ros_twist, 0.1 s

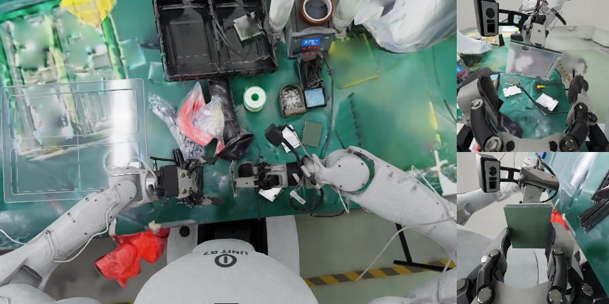R 243 -25 249, -8 99 -14, 28 -11 -95, 51. L 239 22 241, 8 -99 13, -100 -8 0, 93. Camera 287 -13 977, 3 2 -100, -1 -100 -2

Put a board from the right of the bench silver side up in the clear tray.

right_twist: {linear: {x: 0.001, y: 0.000, z: 0.004}, angular: {x: 0.00, y: 0.18, z: -0.04}}
right_gripper: {position: 0.011}
left_twist: {linear: {x: 0.008, y: -0.050, z: 0.009}, angular: {x: 0.00, y: 0.00, z: 0.00}}
left_gripper: {position: 0.093}
